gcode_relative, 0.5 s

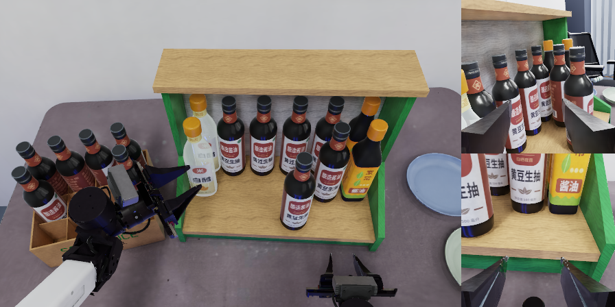R 270 -194 101, 96 -1 -26, -1 -100 1, 46. L 355 117 290, 51 -85 7, -85 -52 -9, 46. Camera -21 3 871, 60 5 -80, 2 -100 -5

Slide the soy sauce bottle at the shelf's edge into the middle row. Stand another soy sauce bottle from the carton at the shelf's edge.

T1 G91 G1 X34.2 Y77.3 Z-9.1 A0.0 B-0.3 C2.3 S46.2
T2 G91 G1 X25.8 Y143.6 Z-30.4 A0.2 B-0.4 C12.9 S46.7
